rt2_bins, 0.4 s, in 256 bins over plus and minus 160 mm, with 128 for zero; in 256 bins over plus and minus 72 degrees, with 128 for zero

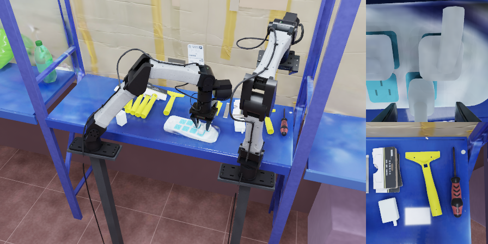R 277 -354 304, 48 -1 -88, -1 -100 0, 98. L 172 -103 59, 0 2 -100, -13 -99 -2, 42. Camera -869 -285 979, 74 19 -65, 24 -97 0

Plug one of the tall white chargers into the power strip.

0 128 128 128 128 128 128 0 129 200 152 127 128 123 110
